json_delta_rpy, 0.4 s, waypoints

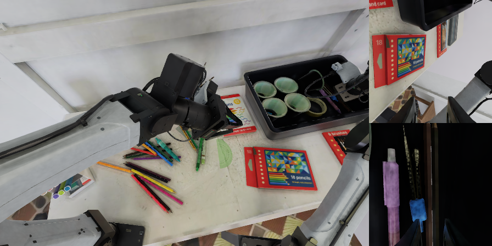R 541 -544 43, 43 -24 -87, 31 -86 39, 23. L 269 -83 209, 14 -84 -53, 10 -52 85, 30. Camera 58 -1 567, 51 9 -86, 10 -99 -4

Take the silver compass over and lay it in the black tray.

{"right": {"position": {"x": 7.9, "y": 33.5, "z": 85.8}, "rotation": {"roll": 6.6, "pitch": -9.4, "yaw": 0.8}, "grip": 0.41}, "left": {"position": {"x": 0.1, "y": 0.0, "z": -0.1}}}
